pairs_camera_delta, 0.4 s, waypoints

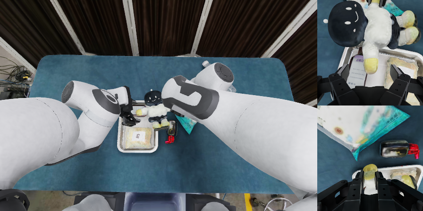R 68 7 799, -36 31 88, -10 93 -36, 19. L -98 28 798, 51 21 84, 21 91 -35, 76. Camera 868, 1 -36 -93

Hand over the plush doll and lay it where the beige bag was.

R: position x=-10 y=+2 z=+1 rotation rx=+0.2 ry=+0.1 rz=+0.2 grip=-19 | L: position x=+0 y=+0 z=+0 grip=+1
